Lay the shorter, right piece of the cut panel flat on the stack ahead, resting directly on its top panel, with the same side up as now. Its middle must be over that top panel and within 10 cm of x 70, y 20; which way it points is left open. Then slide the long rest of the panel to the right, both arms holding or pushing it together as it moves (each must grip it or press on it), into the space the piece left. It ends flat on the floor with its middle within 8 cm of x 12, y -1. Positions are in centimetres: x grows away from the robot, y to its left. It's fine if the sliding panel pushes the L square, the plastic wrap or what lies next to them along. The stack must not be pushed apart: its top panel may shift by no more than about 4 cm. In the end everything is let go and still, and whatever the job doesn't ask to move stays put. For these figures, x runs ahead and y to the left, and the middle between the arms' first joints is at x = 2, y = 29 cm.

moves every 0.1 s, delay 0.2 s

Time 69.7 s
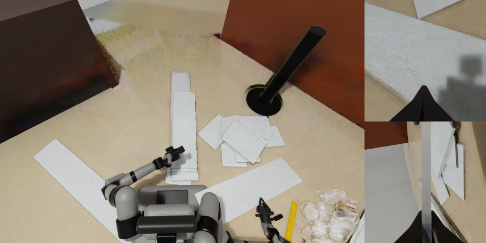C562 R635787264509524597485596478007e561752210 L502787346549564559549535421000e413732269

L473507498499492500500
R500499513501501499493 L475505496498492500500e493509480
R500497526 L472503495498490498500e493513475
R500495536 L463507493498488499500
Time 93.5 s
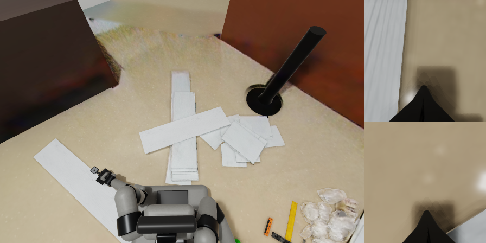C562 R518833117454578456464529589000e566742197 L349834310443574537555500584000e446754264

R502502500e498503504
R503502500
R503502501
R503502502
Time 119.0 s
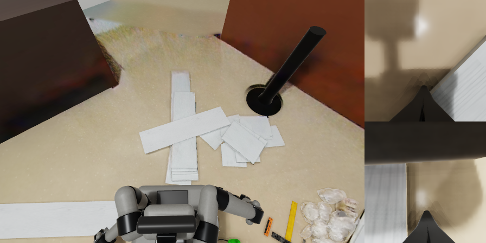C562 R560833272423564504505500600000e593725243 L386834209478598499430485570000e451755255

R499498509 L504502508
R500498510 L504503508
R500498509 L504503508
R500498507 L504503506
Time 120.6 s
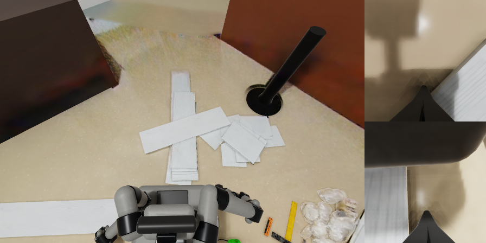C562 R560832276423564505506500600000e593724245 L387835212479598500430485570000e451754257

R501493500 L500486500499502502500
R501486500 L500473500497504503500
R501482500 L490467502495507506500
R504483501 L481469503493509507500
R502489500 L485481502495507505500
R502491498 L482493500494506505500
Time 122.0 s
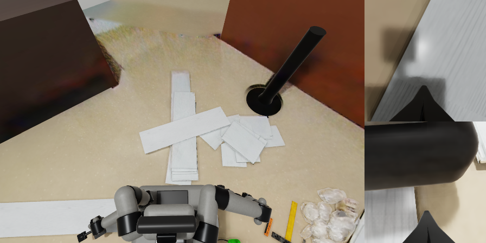C562 R560822274423563508510499599000e597713245 L367824224461592495454485588000e454754259

R499501483500502501500 L470497499492507507500
R499501477500503502500 L461496507492509508500
R499500482 L472494501495505506500
R499502484 L474495497494505506500e489501497
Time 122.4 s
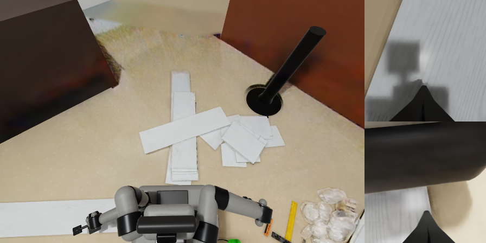C562 R560822269423563511513499599000e597712243 L358825228454589494463487592000e452755258

R500504486500501500500 L469496500492507508500e487501496
R501505483500502500500 L461495509493509509500
R500503486 L471493506495506507500
R500504491 L473493500494505506500
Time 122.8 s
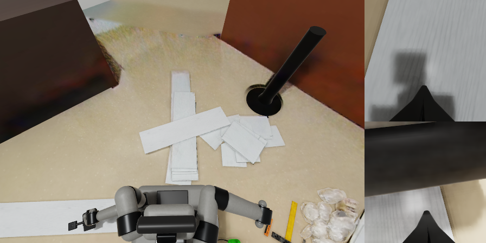C562 R560823264422562513516499599000e597713242 L346825232446584494474490596000e447755257

R500505495 L469496501492507507500
R500507494 L462495507492509509500
R496504497 L472493500494505507500
R497505497 L478500496495504505500
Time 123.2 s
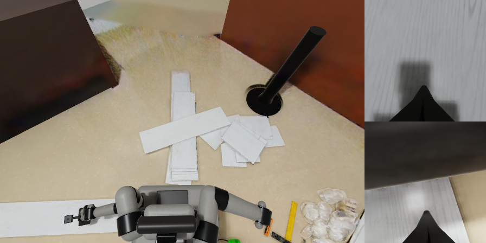C562 R561824261423562513517500599000e597714241 L336825238439579496485493599000e442755255

R498506497 L480506496494504505500
R498506497 L483505497495504504500
R497506496 L488504493497501503500
R498506497 L492506491497500503500
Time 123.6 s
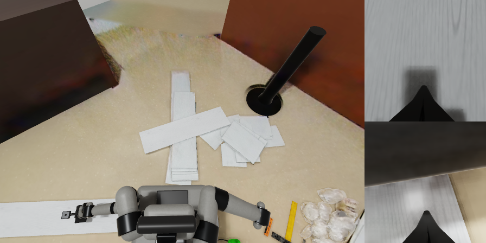C562 R561826261423562514517499599000e596717241 L328827241435576497492497600000e436755253

R498505496 L495506492498500502500
R497505496 L496503492
R498505496 L494499491497499502500
R498505497 L494499492497500502500
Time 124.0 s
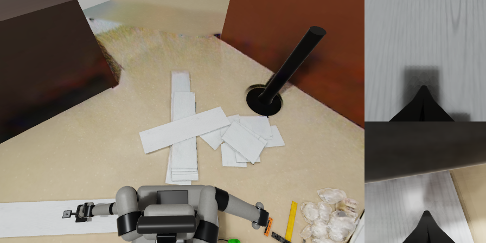C562 R560828261423562514517499599000e596719240 L327831242435576498493497600000e434755252

R497504497 L495500493498499502500
R497504496 L495499492498499502500
R497504496 L495499492498499502500
R498504496 L496500492498500502500
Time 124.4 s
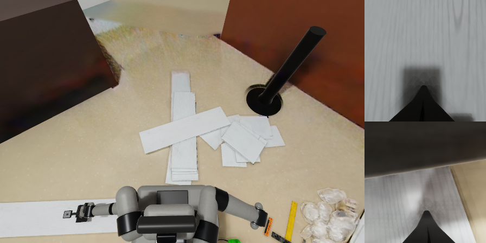C562 R560830261423562514517499599000e595721240 L327833242434575498493497600000e433755252

R498503497 L498501492
R497502495 L501502492e500499501
R495502493 L503504492e501499502
R495502494 L502503491
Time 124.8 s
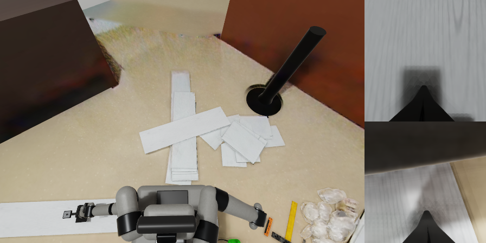C562 R560831261423562514517499599000e594722240 L326833241433574497494498600000e432755252

R496501496 L502502493
R497500498 L502502493
R498500497 L502502493
R498501497 L502502493
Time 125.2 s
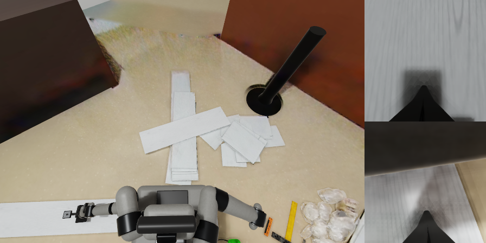C562 R560832260423562513516500599000e594722239 L326833241433574497494498600000e432754252

R498501498 L502502492
R498500498 L502502493
R497500498 L502502494
R498501498 L502502494
R499501498 L502502494
R499500499 L502502495
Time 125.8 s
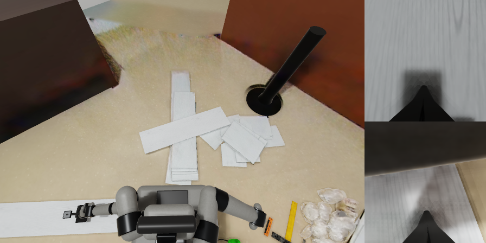C562 R560832260423562513516500599000e594723239 L326833241432574497494498600000e432754252

R498500499 L502502496
L502502497
L502502497
L501501498
L501501498
L501501498
L501501498
L501501498
L501501498
L501501498
L502502498
R500502500 L501503498
R501503500 L501505499
R500503500 L501505499
R501502500 L503505500
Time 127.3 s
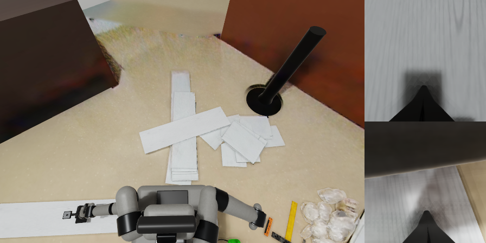C562 R559832259422561513516499599000e594723239 L325833240432573497494499600000e432754252

R502502500 L504505500
R503502499 L504505501
R502502499 L504505500
R502502500 L504505501
R502502500 L504505501
R502502499 L504505500
R502502500 L504505501
R502502500 L504505501
R502502499 L504505500
R502502500 L504505500
R502502500 L504505501
R503502500 L506506501
R504502500 L508508500
R506502502499501499500 L512509500500498498500
R507502503 L517510500500497497500
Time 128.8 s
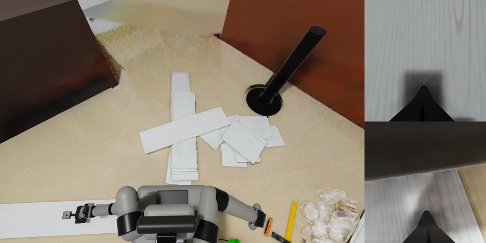C562 R559832259422561513516499599000e594723239 L325833240431573496494499600000e432754252

R510502505499503498500 L522511499500496496500
R513502507500503498500 L525511501500496496500
R517502508500503497500 L526511503501495495500
R519502510500503497500 L527511505501495495500
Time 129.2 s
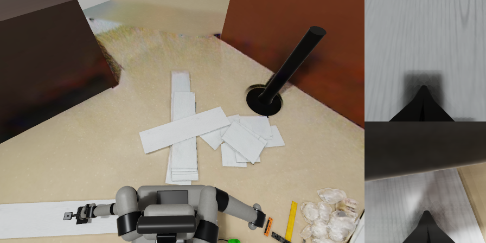C562 R559832260421560513516501599000e594723239 L328833238431572494490499600000e434755253

R518503510500503497500 L527511507501496494500
R518503511500503496500 L527511508502496494500
R517503511500504496500 L526511508502496495500
R518503511500504496500 L526511508502496495500
